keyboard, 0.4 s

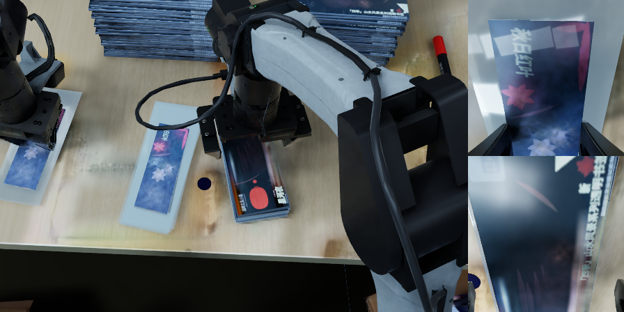R 57 665 363, 2 100 -2, 98 -1 20, 98. L -265 697 380, 1 100 -2, 99 -1 -17, 47. Camera 714, 4 89 46, 100 -5 0

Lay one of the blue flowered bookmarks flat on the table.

R> f5 L> r1 w1 x6
